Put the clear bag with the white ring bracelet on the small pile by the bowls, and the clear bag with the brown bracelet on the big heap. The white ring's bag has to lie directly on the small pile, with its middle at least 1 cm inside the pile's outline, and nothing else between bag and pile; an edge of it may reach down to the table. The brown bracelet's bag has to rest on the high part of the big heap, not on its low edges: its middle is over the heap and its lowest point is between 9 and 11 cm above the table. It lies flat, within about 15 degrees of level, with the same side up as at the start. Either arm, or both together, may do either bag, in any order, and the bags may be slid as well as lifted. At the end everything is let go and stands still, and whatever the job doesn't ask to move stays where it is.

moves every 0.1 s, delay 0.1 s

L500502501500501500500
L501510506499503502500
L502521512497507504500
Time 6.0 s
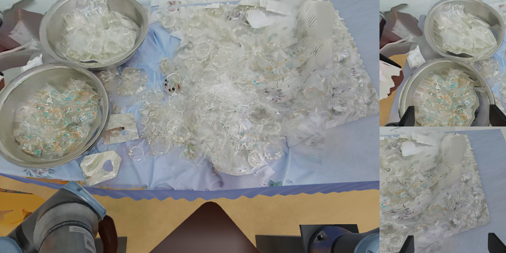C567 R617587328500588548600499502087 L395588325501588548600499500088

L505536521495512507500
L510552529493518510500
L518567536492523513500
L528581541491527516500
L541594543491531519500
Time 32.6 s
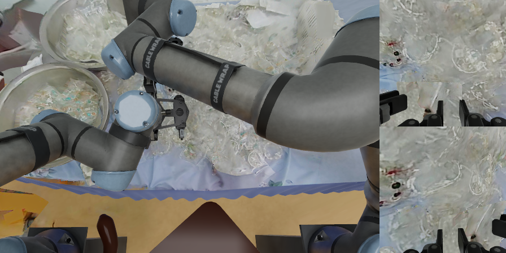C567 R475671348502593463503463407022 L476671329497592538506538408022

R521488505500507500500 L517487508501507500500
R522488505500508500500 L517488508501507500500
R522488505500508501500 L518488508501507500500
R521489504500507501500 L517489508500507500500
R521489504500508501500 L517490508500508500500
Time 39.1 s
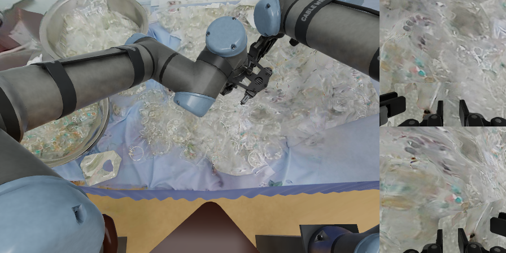C567 R552662369474593473436463433022 L539663355525593528439538431023

R503501501 L505499503
R503501500 L505499503
R503501500 L505498503
R503501500 L505498503
R503501500 L505498503
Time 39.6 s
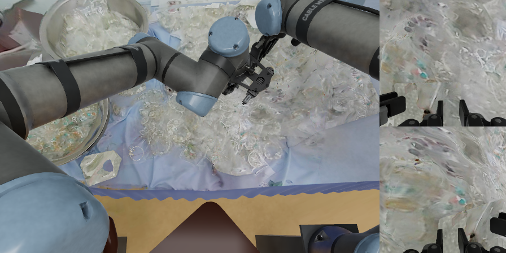C567 R553662369474593473436463433022 L540663355525592528439538431023

R503501500 L505499503
R503501501 L505499503
R503501501 L505499503
R503501501 L505499503
R502501500 L504498503
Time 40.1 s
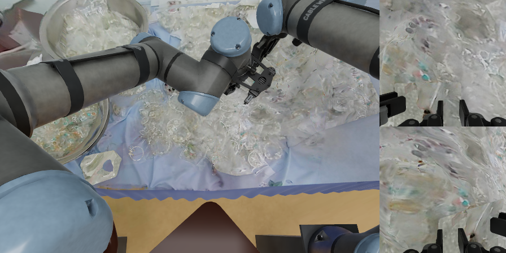C567 R554663370474593473436463433022 L542663355525593528439538431023

R502500500 L504498503
L503498502
L502498502
L502498502
L501497502
L501497502
L501497502
L501497502
R500500500500500500540 L500497500501500499540
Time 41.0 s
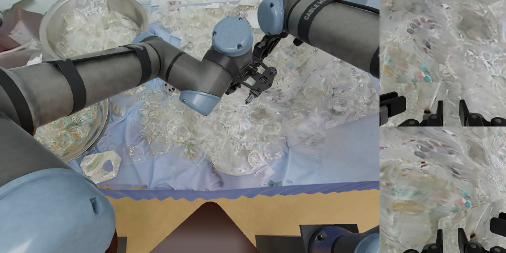C567 R555663370474593473436463433022 L542664356525592528439538431023

R501500501500500500540 L499497499501500499540
R502499503500500500540 L498497498501500499540
R503499504500499500540 L497497496501500499540
R505496506500499500540 L495495494500500500540
R507493508500500500536 L493492493500500500531
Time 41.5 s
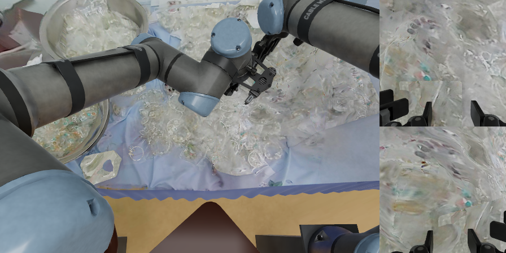C567 R555663370474593473436463433060 L542663355526592529439539431063

R509482510500500500521 L492481491500500500519
R510473511500500500519 L490472490500500500520
R510459512500500500515 L490458489500500500511
R510448512500500500506 L490448488
R508455509 L492456491
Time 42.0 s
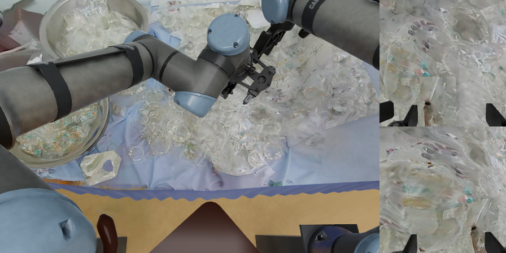C567 R558656373474593472436462433081 L539656352526592529439539431082

R506466506 L495467494
R504479503 L497479497
R502488502 L499488499
R501492501 L500493500
R501495501 L500496500
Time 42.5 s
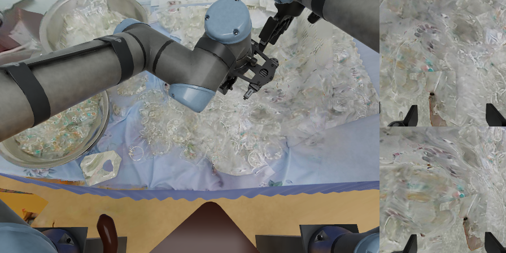C567 R559649375474593472436462433081 L538648351526592529439539431082

R501497501 L500498500
hold
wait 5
L493503500499498500500
L471511497497493501500
L440524491493485502500
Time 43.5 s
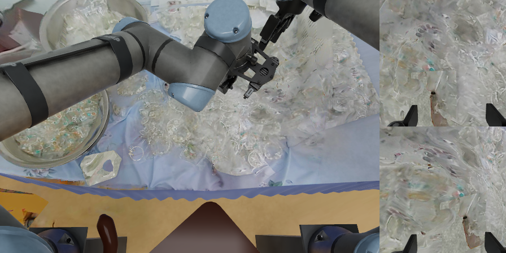C567 R559648375474593473436463433081 L535649351525592529440538430082

L406537482489476504500
L374551467484467505500
L395543470487472505500
L381551455484467505500
L413538463488476504500
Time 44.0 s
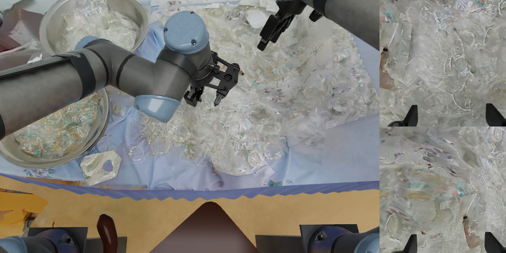C567 R559648375474593473436463433081 L508660344515596522459527413082

L399546447486471504500
L390552430484466505500
L411543440487472504500
L409547427486469505500
L416546423486470505500
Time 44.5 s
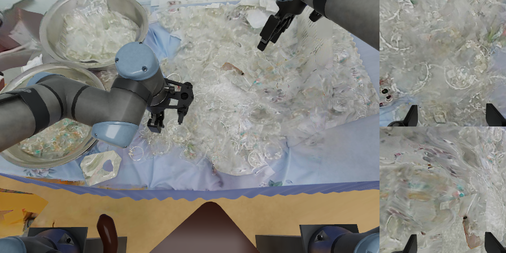C567 R559648375474593473436462433081 L478673327506599511487512402082

L424544422487471504500
L440536433489476504500
L460524453493483502500
L477515471495490502500
L488508484498495501500
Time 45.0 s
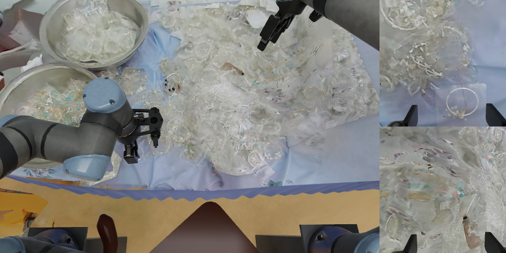C567 R559648375474593473436462433081 L459684308501600501512501401082

L494504492
L497502496
L498501498
hold
hold
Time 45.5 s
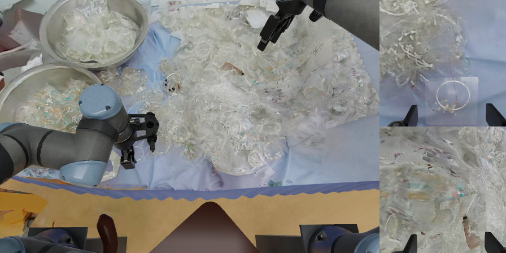C567 R559648375474593473436462433081 L458685306500600500514500401082

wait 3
L501503500
L501505499
L501506499
L501508499499501500500
L501508499
L501508499
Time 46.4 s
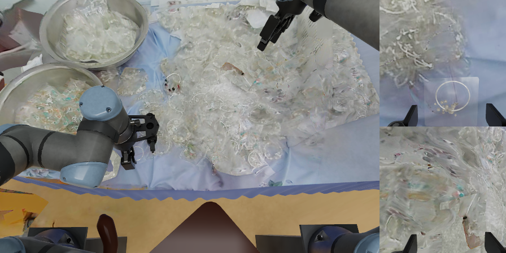C567 R559648375474593473436462433081 L458687306500600500513500401082

L501508499
L501507499
L501507500
L501506500
L501506500
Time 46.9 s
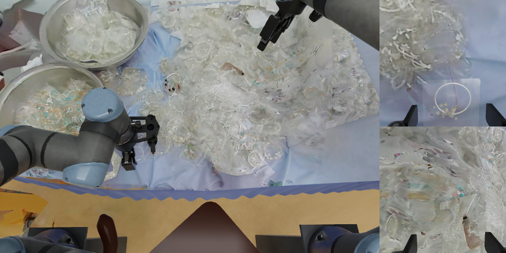C567 R559648375474593473436462433081 L458688306500600500513500401082

L501505500
L501505499
L501505499
L501505499
L501505499
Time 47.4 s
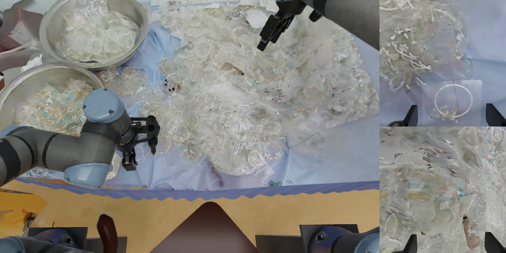C567 R559648375474593473436462433081 L458690306500600500513500401082

L500504500
L500503500
L500503500
L500504500
L501504500
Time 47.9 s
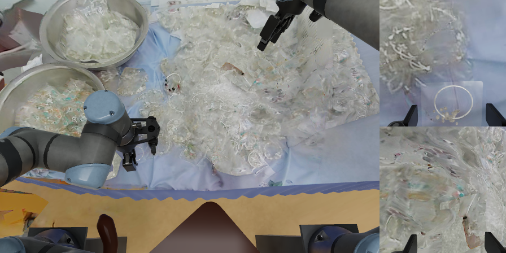C567 R559648375474593473436462433081 L458691306500600500513500401082

L501505499
L501504499
L501503499
L501502499
hold
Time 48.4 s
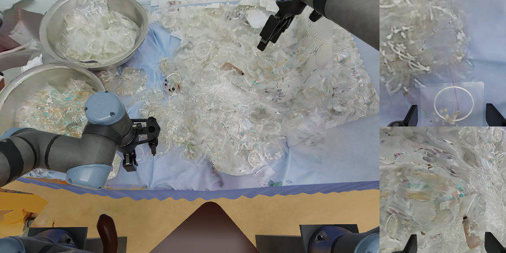C567 R559648375474593473436462433081 L458692306500600500513500401082

hold
hold
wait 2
L500500501500500500487
L500500501500500500487
L499500501500500500487
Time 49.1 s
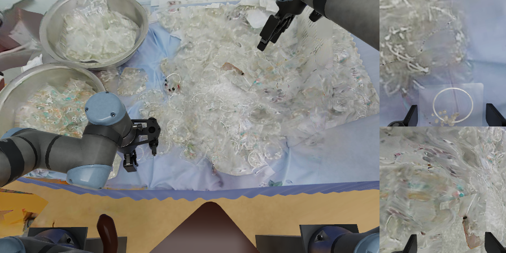C567 R559648375474593473436462433081 L458692306500600500513500401082

hold
hold
L499498500
hold
hold
hold
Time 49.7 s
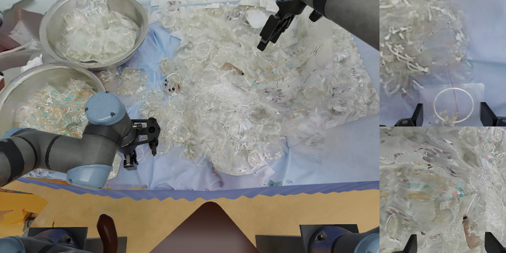C567 R559648375474593473436462433081 L458692306500600500513500401070

hold
L500497501
L500495501
L500487502
L500479504
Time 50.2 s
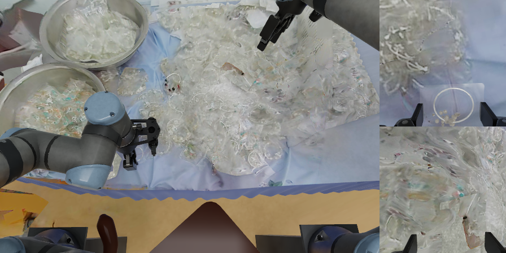C567 R559648375474593473436462433081 L458691306500600499513499401070

L501468507
L501459510
L501466509
L501475507
L500485504
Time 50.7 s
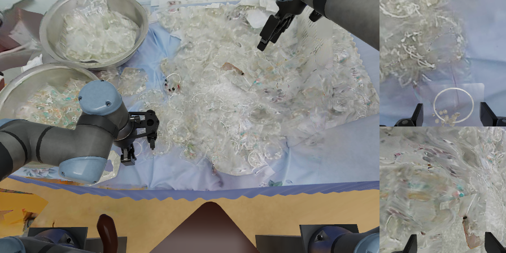C567 R559648375474593473436462433081 L458681308500600499513499401070

L500492502
L500496502
L500498501
L500499502
hold
